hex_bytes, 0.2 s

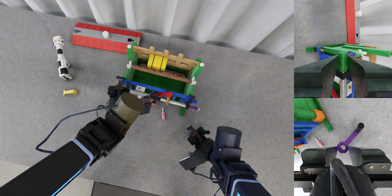R 170 697 14, -22 89 40, 63 44 -64, 26. L -89 603 157, -7 69 72, 19 -70 68, 17. Camera 768, 1 98 21, 100 -1 0

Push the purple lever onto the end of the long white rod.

8CF7407579AF6C89E7FFF800800800800800800FFF
